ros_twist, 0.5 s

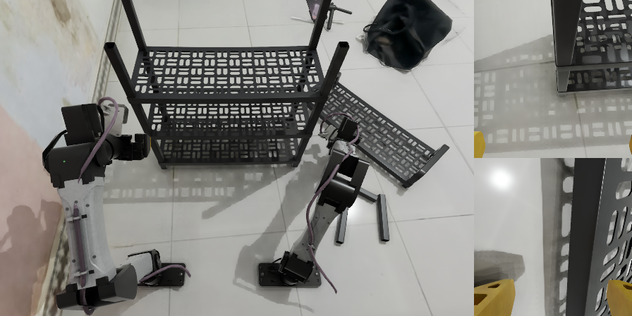R 487 -503 39, 49 -53 -69, 46 -52 72, 57. L 287 254 348, 69 0 -73, -3 -100 -3, 88. Camera -117 -35 940, 51 -1 -86, 0 -100 2

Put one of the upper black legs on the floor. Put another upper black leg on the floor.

right_twist: {linear: {x: -0.098, y: 0.082, z: 0.152}, angular: {x: 0.41, y: -0.44, z: -0.18}}
right_gripper: {position: 0.062}
left_twist: {linear: {x: 0.047, y: -0.010, z: 0.103}, angular: {x: 0.00, y: -0.66, z: 0.04}}
left_gripper: {position: 0.075}
